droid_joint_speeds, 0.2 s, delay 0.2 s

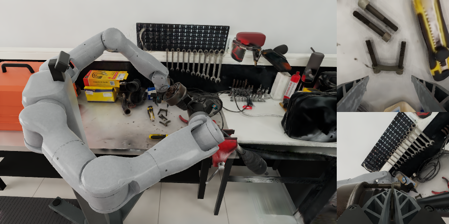R joints -11 -31 10 -78 116 43 42, 518 -106 347, 24 97 -9, 58 -22 -79, 3. L joints 156 69 -105 -73 -35 -5 -43, 509 312 46, 11 20 -97, -87 50 0, 61. Camera 210 -761 808, 24 77 -59, 95 -30 0

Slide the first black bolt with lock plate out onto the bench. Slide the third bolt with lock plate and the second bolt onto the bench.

[0.19, -0.02, -0.32, 0.07, 0.06, -0.10, 0.12, 1.00, -0.18, -0.07, 0.02, -0.10, -0.02, -0.10, -0.11, 0.28]
